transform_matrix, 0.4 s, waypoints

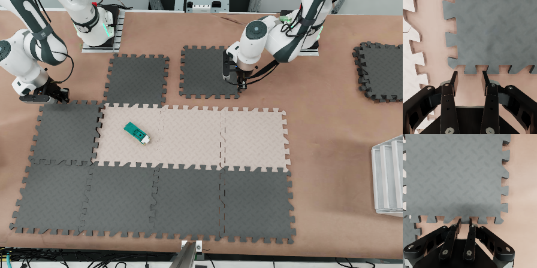R 372 -610 41, 1 4 -100, -3 -100 -4, 26. L 292 203 57, -1 -1 -100, -100 -1 1, 42. Camera 872 45 1041, -32 -2 -95, -2 100 -1
right matrix: 0.999 -0.031 0.006 0.372 -0.032 -0.999 0.041 -0.610 0.005 -0.041 -0.999 0.041; gripper: 0.026
left matrix: 0.010 -1.000 -0.008 0.292 -1.000 -0.009 -0.011 0.203 0.011 0.008 -1.000 0.057; gripper: 0.042

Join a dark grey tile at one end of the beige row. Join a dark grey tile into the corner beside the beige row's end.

right matrix: 0.999 -0.041 -0.002 0.373 -0.041 -0.998 0.045 -0.614 -0.004 -0.045 -0.999 0.032; gripper: 0.000
left matrix: 0.008 -1.000 -0.008 0.292 -1.000 -0.008 -0.011 0.203 0.011 0.008 -1.000 0.057
